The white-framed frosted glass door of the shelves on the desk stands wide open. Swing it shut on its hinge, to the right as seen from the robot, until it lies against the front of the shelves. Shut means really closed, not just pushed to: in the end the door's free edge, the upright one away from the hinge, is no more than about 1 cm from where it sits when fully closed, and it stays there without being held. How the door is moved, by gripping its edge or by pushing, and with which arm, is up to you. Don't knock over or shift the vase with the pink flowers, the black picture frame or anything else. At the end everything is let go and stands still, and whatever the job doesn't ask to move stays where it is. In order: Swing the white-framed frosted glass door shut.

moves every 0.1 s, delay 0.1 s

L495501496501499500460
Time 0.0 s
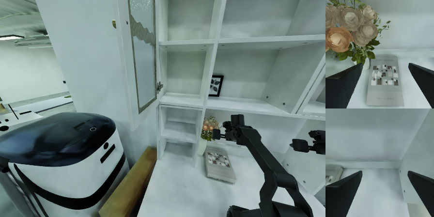C523 R697608362518560578597501477085 L602612387520564574597500474086

L491503493502498500460
L488504492502497499460
L488503492502496499460
L488502491503496499473
L488503491503497500487
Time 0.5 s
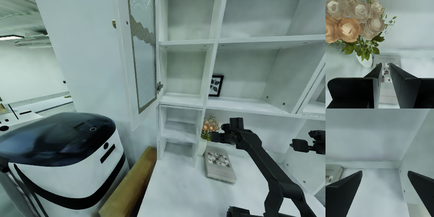C523 R697608362518560578597501477085 L597614383517562577598500478007

L488503491503497500500
L490503492502497499500
L489502493502496499500
L487503494502496499500
L486503494503496500500
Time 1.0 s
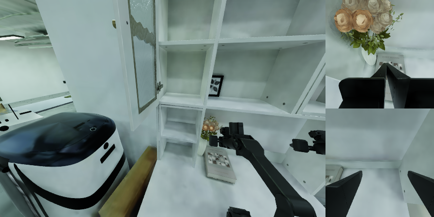C523 R697608362518560578597501477085 L592615379513559580599500484000

L487503493503496500500
L487502493503495500500
L487503494503495499500
L487503494503496499500
L488503494502496499500
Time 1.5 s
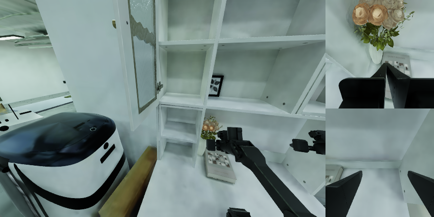C523 R697608362518560578597501477085 L585617375507555583600500491000

L488502494503495500500
L487502494503495500500
L486503494503495500500
L485503495503494500500
L486503495503495500500
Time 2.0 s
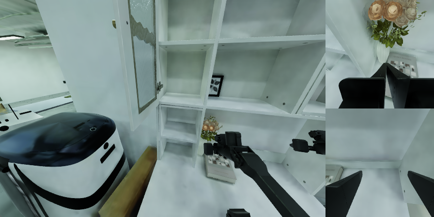C523 R697608362518560578597501477085 L579619372500551586600500500000

L486503494503495500500
L488502494503495500500
L488503495503495500500
L486503496503494500500
L485503495503494500500
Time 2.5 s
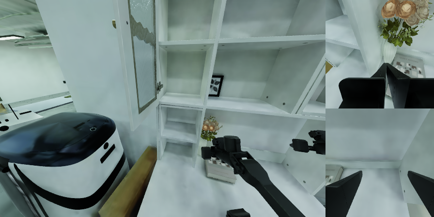C523 R697608362518560578597501477085 L572620369493547588600500508000

L486502495503494500500
L486502495504494500500
L487503495503495501500
L487503495503494501500
L487503495503494501500
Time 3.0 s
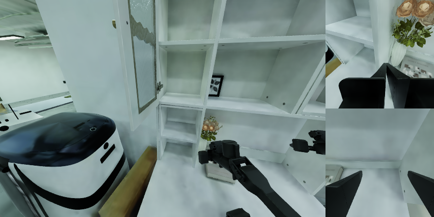C523 R697608362518560578597501477085 L565622366483542589598500518000

L486503495504494500500
L485502495504494501500
L486502495504494501500
L487503496503494501500
L487503496503494500500
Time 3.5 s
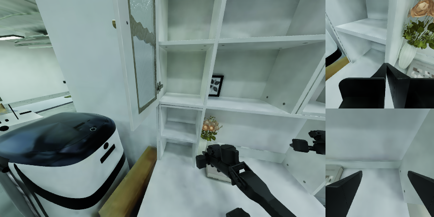C523 R697608362518560578597501477085 L559624364474537589596500528000

L486503495503494501500
L485502495503494501500
L480494493505492502500
L474485492506490502500
L465476489509487504500
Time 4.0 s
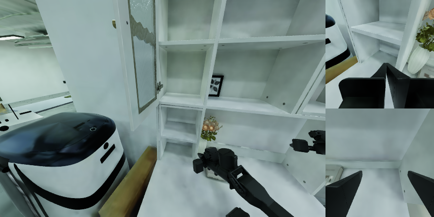C523 R697608362518560578597501477085 L550623361462530587592500540000

L459472487510485505500
L455470485511484507500
L453468485511485507500
L452468485511487508500
L452468485511488509500
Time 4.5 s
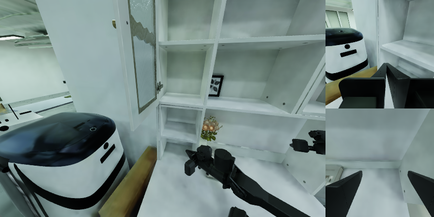C523 R697608362518560578597501477085 L529610354439511578579500562000

L452468485512490510500
L453468485512491511500
L453467485511492511500
L453467485511492512500
L453467484511493513500
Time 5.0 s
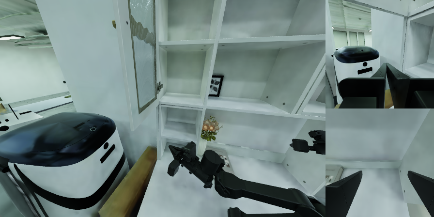C523 R697608362518560578597501477085 L504594346426484566567499574000

L453468484512494513500
L453467484512496514500
L453468484511497514500
L454468484511499514500
L454467483512500515500
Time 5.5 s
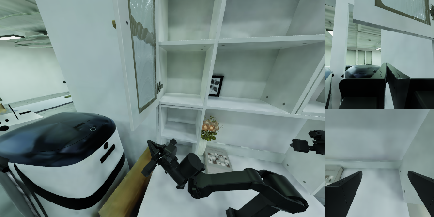C523 R697608362518560578597501477085 L479579337428455554560499580000

L455468483513502515500
L456468482512503515500
L463473486510505513500
L470478488509506511500
L484488493506504506500
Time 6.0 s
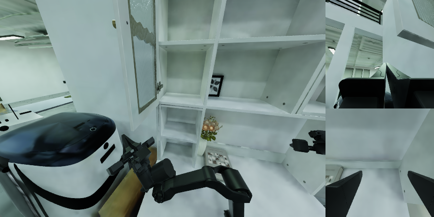C523 R697608362518560578597501477085 L458565329444430545564498577000

L495496497502501502500
hold
hold
hold
hold
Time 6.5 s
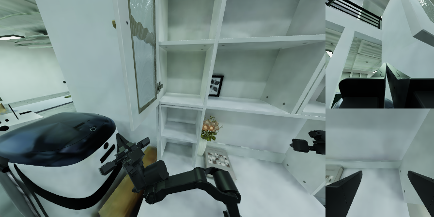C523 R697608362518560578597501477085 L455563328448427544566498575000

L506488509502504502500
L512478517503509503500
L515473521504511504500
L515472520504511504500
L514484510502506502500
L514495500
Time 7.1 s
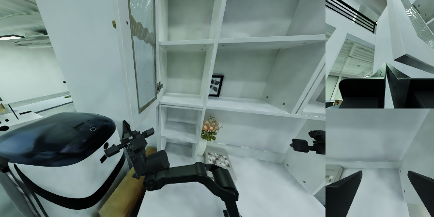C523 R697608362518560578597501477085 L460552337458422546576498565000

L513501495500499500500
L514499496
L515498495500498500500
L515499495
L516497495
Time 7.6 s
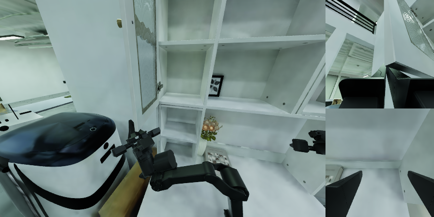C523 R697608362518560578597501477085 L467552335457422546576497565000

L514497495
L515498496499499500500
L517498497
L517497496
L516497497499499500500
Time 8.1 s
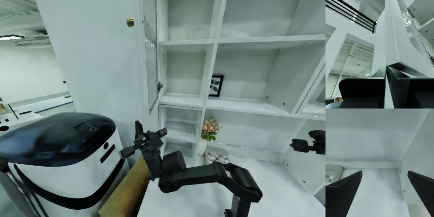C523 R697608362518560578597501477085 L473552334456423547575497566000

L516497497
L517497496500498500500
L518497496
L516497497500499501500
L515497497499499500500
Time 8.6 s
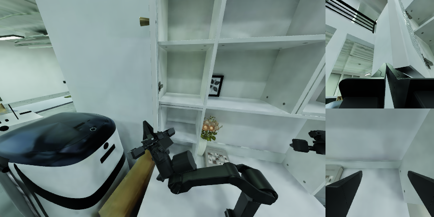C523 R697608362518560578597501477085 L481552333455424547574497567000

L516498499
L516499500499500499500
L515500500499500499500
L516499500
L516499500499499499500
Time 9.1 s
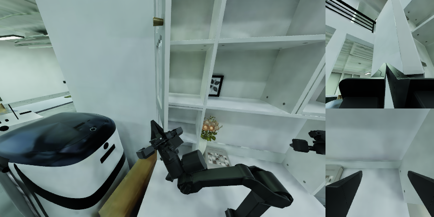C523 R697608362518560578597501477085 L489551333454425548574498568000

L516499500
L515499500498500499500
L514499500
L515499501498500499500
L515499503
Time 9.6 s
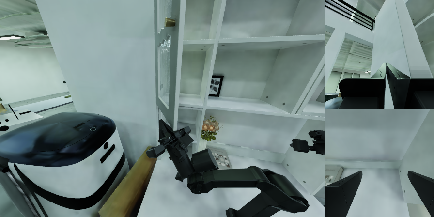C523 R697608362518560578597501477085 L496550333452427550573498568000

L515499503499501499500
L515499503499501499500
L515500502498501498500
L516499502
L514500503498500499500
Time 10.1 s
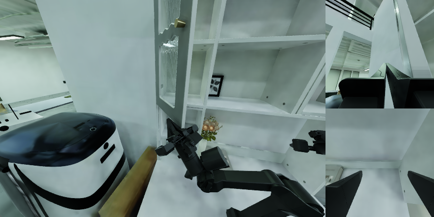C523 R697608362518560578597501477085 L504550335451430552574498567000

L513501504498501499500
L514500505498502499500
L514500505498503498500
L514500506498503498500
L514500506498502498500
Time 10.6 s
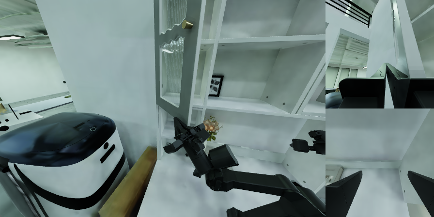C523 R697608362518560578597501477085 L511550337451433556576499565000

L514500506498502498500
L514500505498502499500
L513500505498503499500
L512500506498503498500
L512500508498504498500
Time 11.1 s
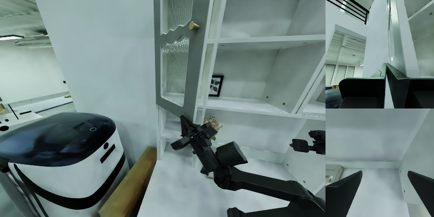C523 R697608362518560578597501477085 L518550341452436560579499561000

L513500508498504499500
L513500508498504499500
L513500508498505499500
L513500508498505499500
L513499508498504499500
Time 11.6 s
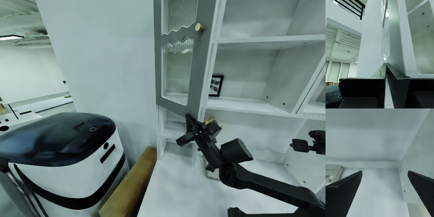C523 R697608362518560578597501477085 L524550345455440566583499555000

L512499507498503498500
L512499508497504499500
L512499509497505499500
L512500510497505499500
L512500510498505499500
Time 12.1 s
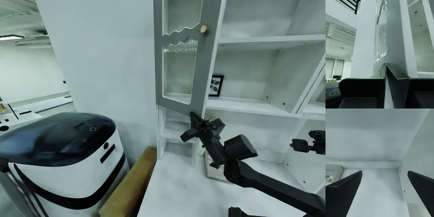C523 R697608362518560578597501477085 L530550350459444572587498549000

L511500510498505499500
L511499509497505499500
L511499510497505499500
L510499511497505499500
L510500512497505499500
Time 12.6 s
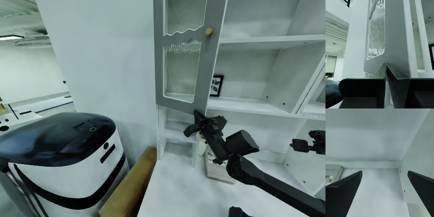C523 R697608362518560578597501477085 L536550355465448578591499541000

L509500511497505499500
L510500512497506498500
L509500511496505498500
L509500511496505499500
L508500512497504500500
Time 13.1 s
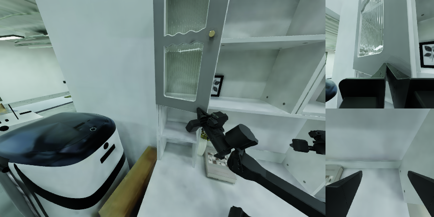C523 R697608362518560578597501477085 L540550361471454584595498532000

L507500513497504499500
L508499512497504499500
L505500507498503500500
L504496509498503500500
L506492512497504499500
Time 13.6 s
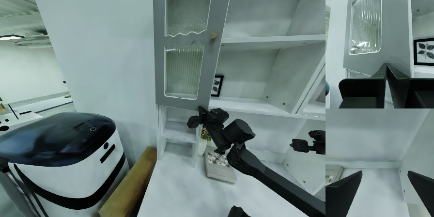C523 R697608362518560578597501477085 L544550367476458588597499526000

L507490515497505499500
L507489514497504500500
L506489513498504500500
L506490512498504500500
L503495508
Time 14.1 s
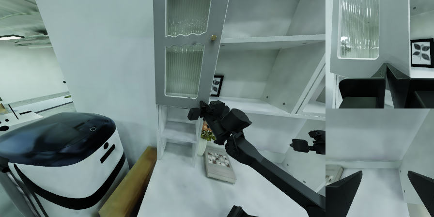C523 R697608362518560578597501477085 L547545374483462591598499518000

L501499503
hold
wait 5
L500499501
L501500503
L501500505
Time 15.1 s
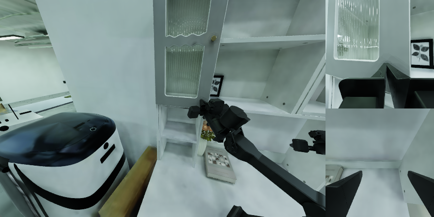C523 R697608362518560578597501477085 L548544376484463592599499517000

L501500505
L501500505
L501499504
L501500504
L501500503
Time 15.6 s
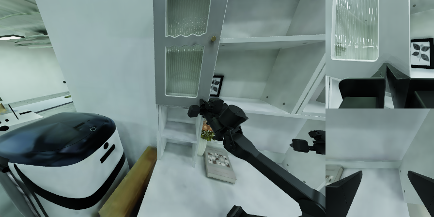C523 R697608362518560578597501477085 L548544378484463592599499517000

L500500500
hold
hold
hold
hold
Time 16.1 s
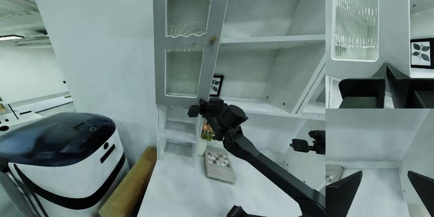C523 R697608362518560578597501477085 L548544378484463592599500517000

L500500498
L501500495500499500500
L501496489500498500540
L502490483500497500540
L503484477500496500540
L504482473500496500540
L504483474500496500538
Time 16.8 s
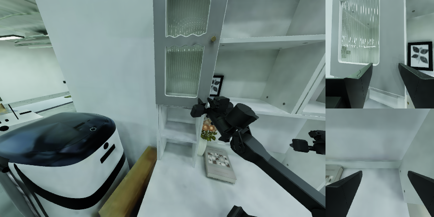C523 R697608362518560578597501477085 L549540371480464591598499521054

L504485477500496500527
L502492487500497500505
L501497495
hold
hold
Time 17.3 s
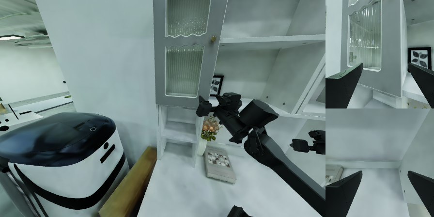C523 R697608362518560578597501477085 L551535364476463590597499525086

hold
hold
hold
hold
hold
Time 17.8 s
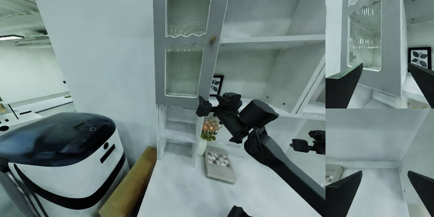C523 R697608362518560578597501477085 L551535364476463590597499525086

hold
hold
hold
hold
hold
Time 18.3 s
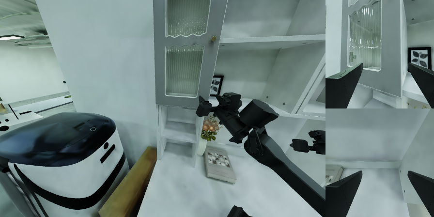C523 R697608362518560578597501477085 L551535364476464590597499525086

hold
hold
hold
hold
hold
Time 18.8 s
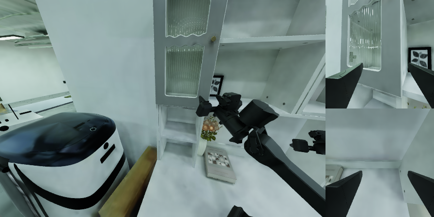C523 R697608362518560578597501477085 L551535364476464590597499525086

done
